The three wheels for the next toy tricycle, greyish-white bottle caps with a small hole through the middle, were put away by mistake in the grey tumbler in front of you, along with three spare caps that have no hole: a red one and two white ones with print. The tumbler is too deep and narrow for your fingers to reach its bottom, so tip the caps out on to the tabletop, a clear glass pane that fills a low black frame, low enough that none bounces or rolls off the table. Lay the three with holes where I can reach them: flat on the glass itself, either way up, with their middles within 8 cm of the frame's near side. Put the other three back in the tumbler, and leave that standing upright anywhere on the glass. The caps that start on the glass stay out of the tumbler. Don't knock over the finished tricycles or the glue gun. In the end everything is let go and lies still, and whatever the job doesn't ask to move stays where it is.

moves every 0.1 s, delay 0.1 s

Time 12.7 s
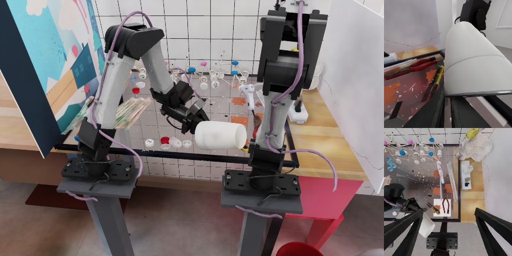C537 R562578448504588547599501490090 L517644431582517445444503417008

L495491510505501516493
L492486517511501522493
L488486524516501528493
L481491526517500533493
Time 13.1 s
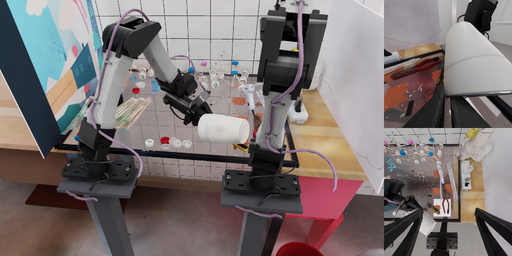C537 R562578448504588547599501490090 L519638437579528446443503418008

L468494531518499539493
L456495535519499543493
L441485545522499548493
L429476551525498552493
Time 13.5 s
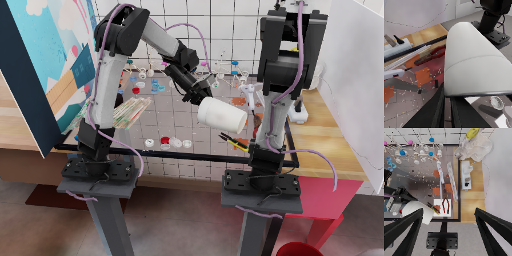C537 R562578448504588547599501490090 L516632452569559458445505417008

L425473547526498555493
L423476539525498557493
L429484526525498560493
L435491519525497563493
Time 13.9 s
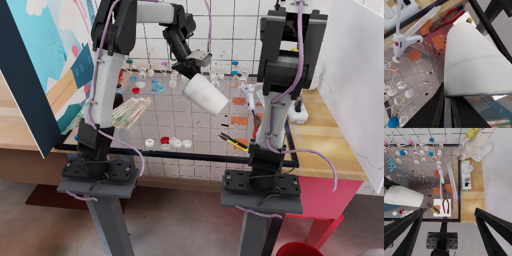C537 R562578448504588547599501490090 L501619472540591486448509415008

L443503514526495566493
L447511515527494567493
L450517516526494560493
L452516519525495553493
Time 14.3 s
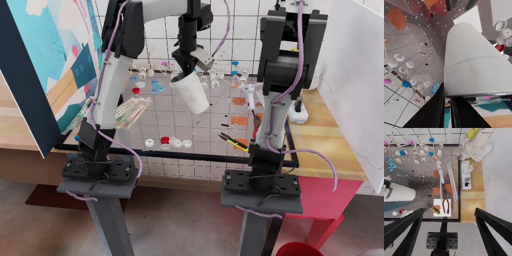C537 R562578448504588547599501490090 L493617476491599509447503415008

L459510517520496540493
L465509513515498532493
L470511509510500526493
L476514506508501523493
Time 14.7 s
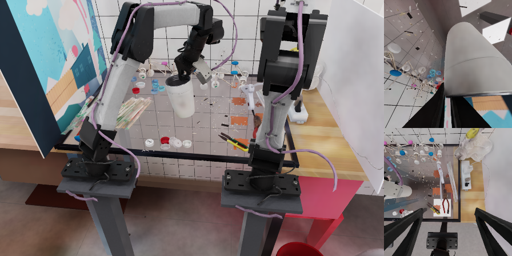C537 R562578448504588547599501490090 L487621479465591522452502413008

L480515505506502520493
L483515506505503518493
L483513506505503516493
L482511506504504516493
